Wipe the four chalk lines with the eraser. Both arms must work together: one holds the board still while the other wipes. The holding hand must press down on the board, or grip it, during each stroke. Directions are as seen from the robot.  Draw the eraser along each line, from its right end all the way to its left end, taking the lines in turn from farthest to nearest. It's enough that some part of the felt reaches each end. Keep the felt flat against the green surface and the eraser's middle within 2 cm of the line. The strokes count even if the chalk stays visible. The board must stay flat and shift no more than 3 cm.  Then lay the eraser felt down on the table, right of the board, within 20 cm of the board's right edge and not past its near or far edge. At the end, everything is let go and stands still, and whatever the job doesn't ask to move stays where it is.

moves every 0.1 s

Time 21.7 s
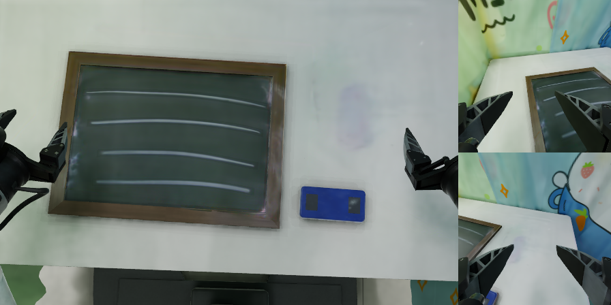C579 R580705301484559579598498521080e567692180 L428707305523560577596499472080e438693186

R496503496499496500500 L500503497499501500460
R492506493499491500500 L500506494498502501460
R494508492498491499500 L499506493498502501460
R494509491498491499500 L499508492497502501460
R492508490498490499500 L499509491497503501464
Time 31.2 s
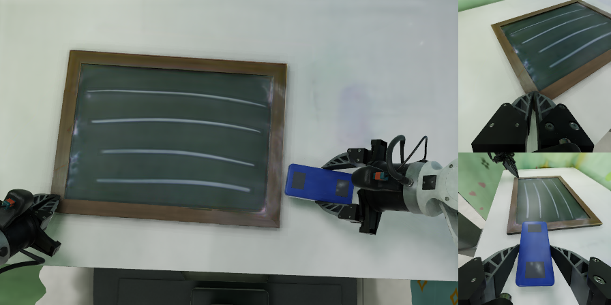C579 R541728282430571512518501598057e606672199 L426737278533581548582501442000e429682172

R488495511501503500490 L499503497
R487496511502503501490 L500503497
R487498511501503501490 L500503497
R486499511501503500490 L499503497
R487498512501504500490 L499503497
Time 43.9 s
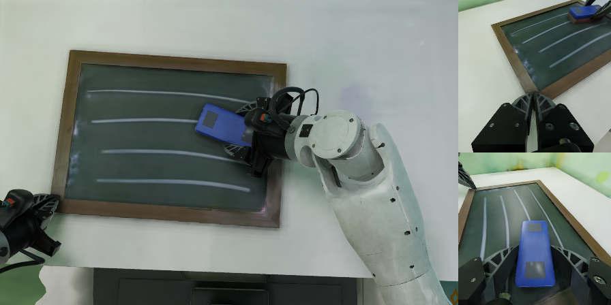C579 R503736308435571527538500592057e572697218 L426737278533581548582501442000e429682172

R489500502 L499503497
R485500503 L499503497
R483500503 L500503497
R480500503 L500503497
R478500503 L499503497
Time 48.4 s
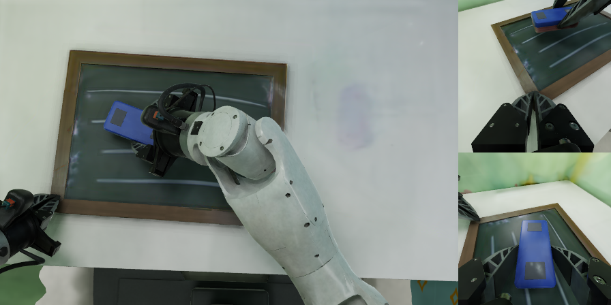C579 R466730307434571527537499593057e548700225 L426737278533581548582501442000e429682172

R538503488499499500490e519504479 L499503497
R536503487 L500503497
R537502487 L500503497
R537502487500499499490 L499503497
R537503487 L499503497
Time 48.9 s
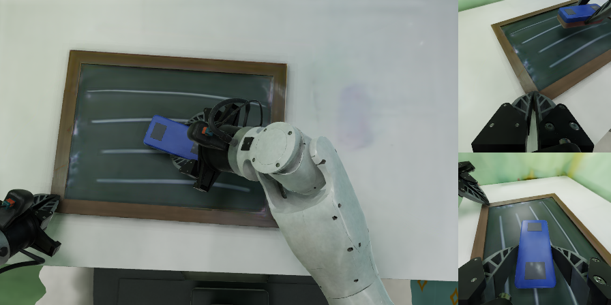C579 R481730301434570525536500593057e557701216 L426737278533581548582501442000e429682172

R538503488500499500490 L500503497
R538502487 L500503497
R537506487500499499490 L499503497
R535508487 L499503497
R526512491 L500503497
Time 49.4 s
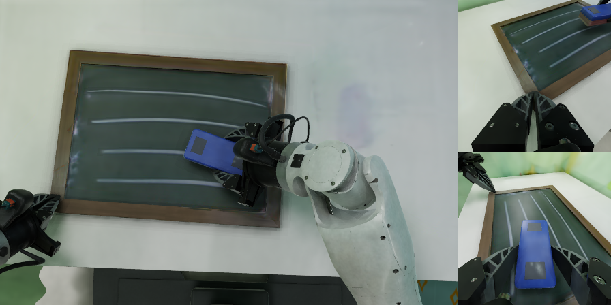C579 R499732296433570525534499594057e567699207 L426737278533581548582501442000e429682172

R516514494499499499490 L500503497
R507513497 L499503497
R504511499 L499503497
R499505500 L500503497
R496501501 L500503497
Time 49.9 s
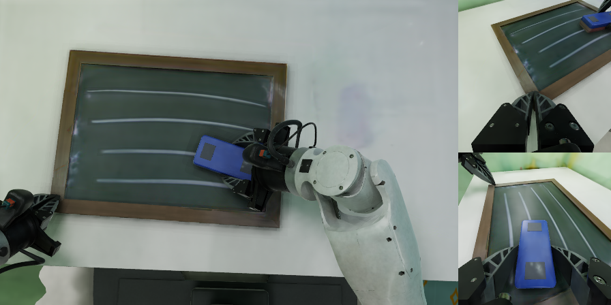C579 R502737294433571524533500594057e569699205 L426737278533581548582501442000e429682172

R492500501 L499503497
R490500501 L499503497
R487500502 L500503497
R484500503 L500503497
R481500503 L499503497
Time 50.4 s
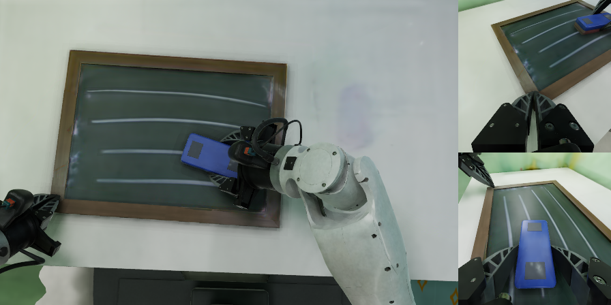C579 R496737295434571524533500594057e565700207 L426737278533581548582501442000e429682172

R480500503 L499503497
R477500503 L500503497
R475500503 L500503497
R473500503 L499503497
R473500503 L499503497
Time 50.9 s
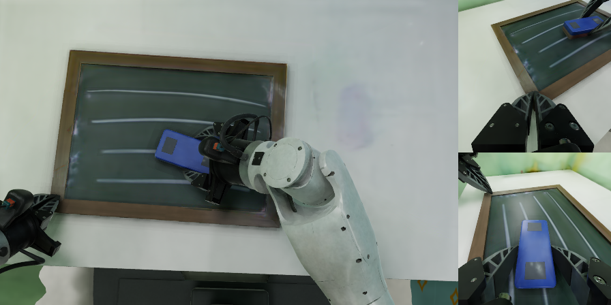C579 R485737297434571524534500594057e560701211 L426737278533581548582501442000e429682172

R472500502 L500503497
R472500501 L500503497
R472500501 L499503497
R473500500 L499503497
R474500500 L500503497
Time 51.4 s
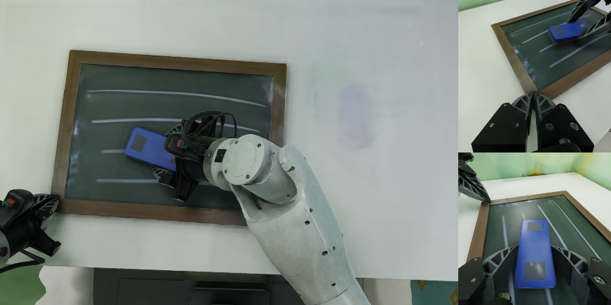C579 R471737298434571524534499594057e551701215 L426737278533581548582501442000e429682172

R476500499 L500503497
R485500500 L499503497
R487500500 L499503497
R488500500e486499499 L500503497
R488500499e485499497 L500503497
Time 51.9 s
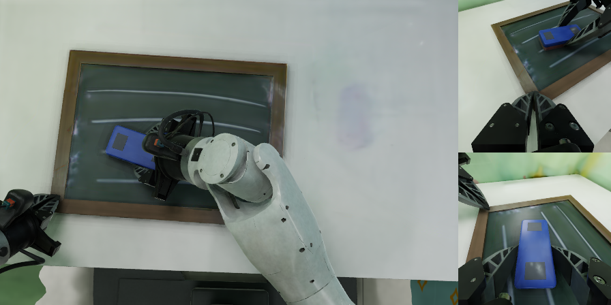C579 R463737299434571524534499594057e545701216 L426737278533581548582501442000e429682172

R489500498 L499503497
R491500498 L499503497
R493500499 L500503497
R494500499 L500503497
R496500500 L499503497
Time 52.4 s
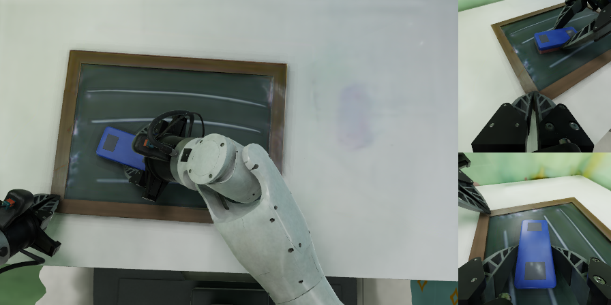C579 R460737298434571524533500594057e541701216 L426737278533581548582501442000e429682172

R496500500 L499503497
R498500500e498500500 L500503497e499499500
R497501500e497500499 L500503497
R496501499 L499503497
R496501499 L499503497
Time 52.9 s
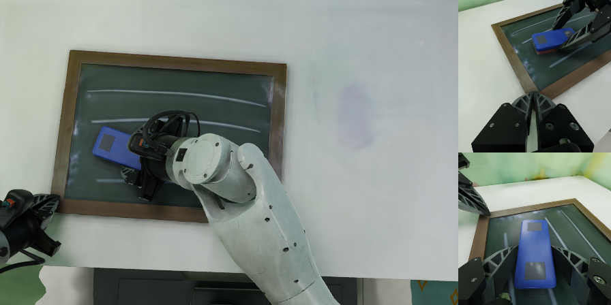C579 R458737298434571524534500594057e540700216 L426737278533581548582501442000e429682172

R498501499 L500503497
L500503497
L500503497
L500503497
L500503497
L499503497
L500503497
L500503497
R502493499500499500490 L500503497
R505486498500498500490 L500503497
R517482497501497500490 L499503497
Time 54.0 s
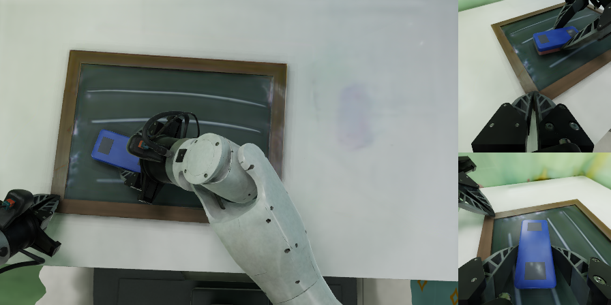C579 R459734296433571522531501595057e542701216 L426737278533581548582501442000e429682172

R528483496501496500490 L500503497
R536491494501496500490 L500503497
R538497492501496500490e524501488 L500503497
R538500490501496500490e524501486 L500503497
R536500490500497500490 L500503497
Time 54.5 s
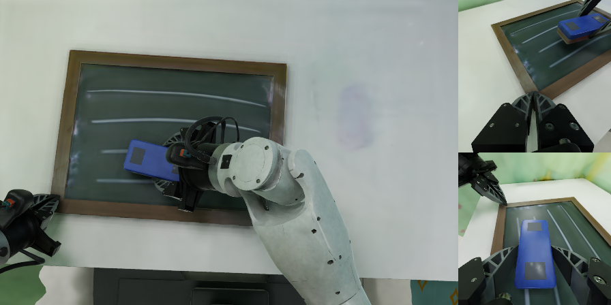C579 R475731292431570517524500597057e553701212 L426737278533581548582501442000e429682172

R537500490500496499490 L499503497
R537500490501496499490 L499503497
R537500490501496500490 L500503497
R537500489500496500490e538492494 L500503497
R536503490500496499490e540490496 L500503497
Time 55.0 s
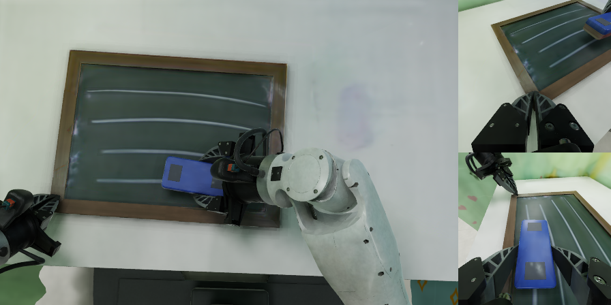C579 R489731285429569512518501598057e565700207 L426737278533581548582501442000e429682172

R539507492501496498490 L499503497
R528510495501497499490 L499503497
R517512496500497499490 L500503497
R507511498e513495502 L500503497
R503508500e512496503 L499503497
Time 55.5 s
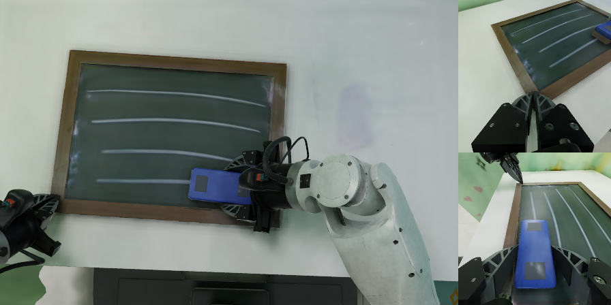C579 R500736282429570508513501599057e575696205 L426737278533581548582501442000e429682172

R500503502 L500503497
R498501503 L500503497
R494500503 L499503497
R490500503 L499503497
R486500503 L500503497
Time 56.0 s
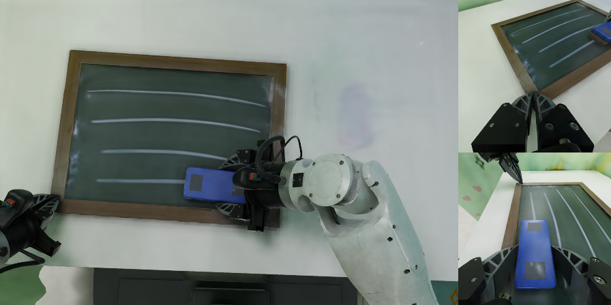C579 R497737283430571508512500599057e575697207 L426737278533581548582501442000e429682172

R484500503e497501509 L500503497
R482500503e496502510 L500503497
R482500504 L500503497
R478500504 L499503497
R474499503 L499503497
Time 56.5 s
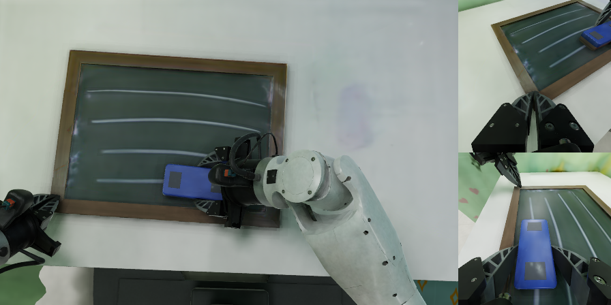C579 R487737284430571508512500599057e571698211 L426737278533581548582501442000e429682172

R473499502 L500503497
R472499503 L500503497
R472499503 L499503497
R472499502 L499503497
R473499501 L500503497
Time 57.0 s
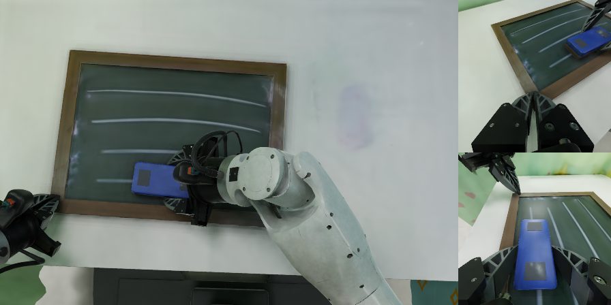C579 R475737285430571508512500599057e563700215 L426737278533581548582501442000e429682172

R472498501 L500503497
R473499501 L500503497
R475498501 L499503497
R485498501 L499503497
R488498501 L500503497
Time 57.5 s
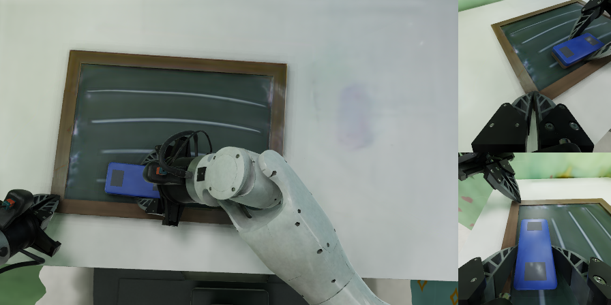C579 R463738285430571508512501599057e555701218 L426737278533581548582501442000e429682172

R488498502 L500503497
R488498502 L500503497
R490499502 L499503497
R491499502 L499503497
R492499501 L500503497
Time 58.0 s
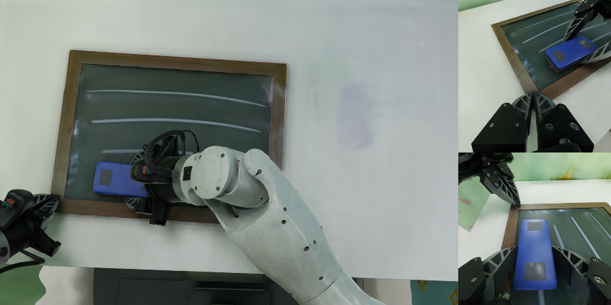C579 R458738285430571508512501599057e552701220 L426737278533581548582501442000e429682172

R494499501 L500503497
R497499502 L499503497
R497499502 L499503497
R496499502 L500503497
R495499501e492500497 L500503497
